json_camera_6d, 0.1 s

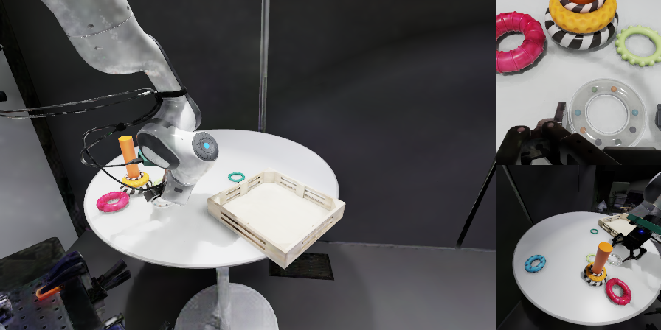R -266 91 860, -51 38 77, 71 -32 63, 88. Camera 529, 1 -88 -48
{"arm": {"position": [-0.266, 0.091, 0.860], "rotation": [-0.486, -0.867, 0.109, 0.710, -0.319, 0.628], "gripper": 0.088}}

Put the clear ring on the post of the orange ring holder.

{"arm": {"position": [-0.270, 0.100, 0.872], "rotation": [-0.508, -0.856, 0.092, 0.695, -0.344, 0.632], "gripper": 0.088}}
